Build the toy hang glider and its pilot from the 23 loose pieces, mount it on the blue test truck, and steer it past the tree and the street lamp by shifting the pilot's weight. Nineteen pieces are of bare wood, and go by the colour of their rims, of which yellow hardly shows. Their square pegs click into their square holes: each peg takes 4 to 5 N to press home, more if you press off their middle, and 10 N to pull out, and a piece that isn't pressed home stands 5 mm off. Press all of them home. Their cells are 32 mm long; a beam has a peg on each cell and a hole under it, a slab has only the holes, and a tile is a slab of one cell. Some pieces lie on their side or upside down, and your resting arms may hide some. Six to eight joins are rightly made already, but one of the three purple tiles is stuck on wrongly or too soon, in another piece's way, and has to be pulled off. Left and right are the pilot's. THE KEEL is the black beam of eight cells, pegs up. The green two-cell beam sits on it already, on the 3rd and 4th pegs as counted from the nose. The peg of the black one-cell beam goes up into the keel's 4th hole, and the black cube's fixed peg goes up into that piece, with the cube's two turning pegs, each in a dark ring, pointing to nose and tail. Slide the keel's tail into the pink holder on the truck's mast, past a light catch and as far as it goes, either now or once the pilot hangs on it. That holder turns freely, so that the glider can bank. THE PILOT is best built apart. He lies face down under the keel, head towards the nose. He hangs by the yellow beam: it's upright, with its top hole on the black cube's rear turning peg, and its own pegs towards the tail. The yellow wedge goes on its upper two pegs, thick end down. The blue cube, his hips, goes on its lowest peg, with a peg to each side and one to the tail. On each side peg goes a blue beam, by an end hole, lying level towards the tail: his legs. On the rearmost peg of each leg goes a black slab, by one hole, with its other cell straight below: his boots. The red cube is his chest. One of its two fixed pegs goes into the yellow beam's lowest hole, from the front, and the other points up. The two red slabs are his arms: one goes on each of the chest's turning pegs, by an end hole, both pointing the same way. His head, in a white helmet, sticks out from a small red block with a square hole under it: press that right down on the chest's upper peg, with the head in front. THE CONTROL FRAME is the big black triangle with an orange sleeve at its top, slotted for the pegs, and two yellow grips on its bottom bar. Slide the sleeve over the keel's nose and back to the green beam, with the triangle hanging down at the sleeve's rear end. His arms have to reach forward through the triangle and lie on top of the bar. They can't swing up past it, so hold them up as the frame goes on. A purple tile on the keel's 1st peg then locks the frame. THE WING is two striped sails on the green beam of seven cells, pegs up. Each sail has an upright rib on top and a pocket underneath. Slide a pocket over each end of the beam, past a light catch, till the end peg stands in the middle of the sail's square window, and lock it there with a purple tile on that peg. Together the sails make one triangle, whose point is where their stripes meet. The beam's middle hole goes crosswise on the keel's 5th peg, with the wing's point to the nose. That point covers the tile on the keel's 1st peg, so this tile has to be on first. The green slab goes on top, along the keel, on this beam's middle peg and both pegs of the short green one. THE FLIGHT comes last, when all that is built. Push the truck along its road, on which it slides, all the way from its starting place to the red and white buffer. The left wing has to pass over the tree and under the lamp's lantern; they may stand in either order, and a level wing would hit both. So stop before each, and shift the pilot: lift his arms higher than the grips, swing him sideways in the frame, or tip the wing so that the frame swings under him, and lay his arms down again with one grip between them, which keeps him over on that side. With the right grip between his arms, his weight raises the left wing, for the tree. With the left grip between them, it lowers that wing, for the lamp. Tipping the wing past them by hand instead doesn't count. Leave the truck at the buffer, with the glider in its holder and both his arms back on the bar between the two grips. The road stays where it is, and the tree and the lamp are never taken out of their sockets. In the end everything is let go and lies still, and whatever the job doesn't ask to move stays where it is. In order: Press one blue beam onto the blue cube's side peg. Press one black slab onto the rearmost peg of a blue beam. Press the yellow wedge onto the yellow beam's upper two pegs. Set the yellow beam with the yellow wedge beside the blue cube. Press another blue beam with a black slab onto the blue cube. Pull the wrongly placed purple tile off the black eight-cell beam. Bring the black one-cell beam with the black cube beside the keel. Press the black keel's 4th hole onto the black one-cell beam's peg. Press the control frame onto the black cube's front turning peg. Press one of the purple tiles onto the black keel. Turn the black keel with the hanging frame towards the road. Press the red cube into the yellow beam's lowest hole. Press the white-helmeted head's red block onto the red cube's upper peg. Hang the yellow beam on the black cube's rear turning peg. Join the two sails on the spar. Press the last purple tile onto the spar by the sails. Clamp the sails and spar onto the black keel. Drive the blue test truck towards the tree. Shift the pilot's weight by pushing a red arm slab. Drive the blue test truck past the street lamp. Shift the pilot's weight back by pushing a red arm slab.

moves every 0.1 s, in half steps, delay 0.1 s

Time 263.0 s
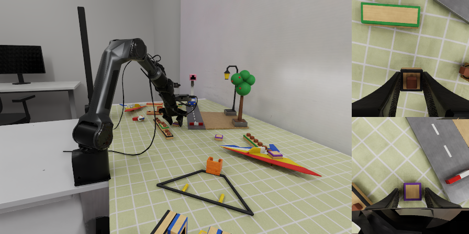C517 R498581483522588543590499456048 L484572565522597513548501412030

L524448421500520498490
L524448423502520498490
L524450425502518496490
L519458451502512496490
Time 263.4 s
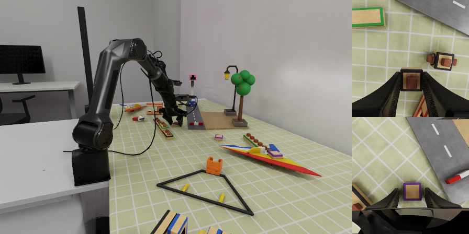C517 R498581483522588543590499456048 L487567551523597510537500407030

L516466459502510496490
L516470461502510496490
L516472463502510494490
L516474463500510494490
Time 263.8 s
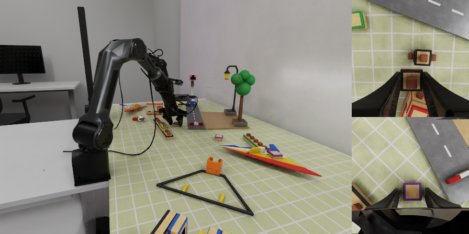C517 R498581483522588543590499456048 L490565543524597508531501405030

L511476479500506494490
L507486490
L506492496
L506498498
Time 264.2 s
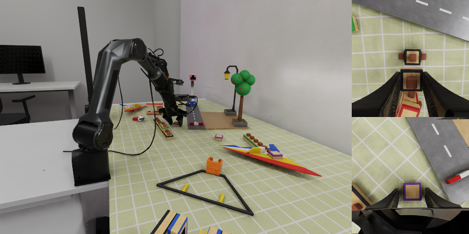C517 R498581483522588543590499456048 L491565540524597508528501404030

L506500498
L506504498
L506506498
L506504498
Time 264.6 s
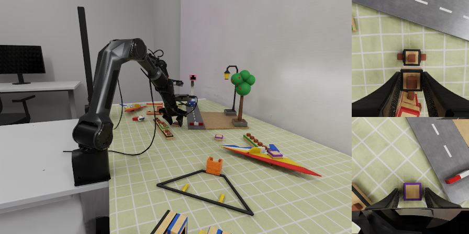C517 R498581483522588543590499456048 L491567539525596508528501404030

L506502498
L504498498
L504496500
L504496500
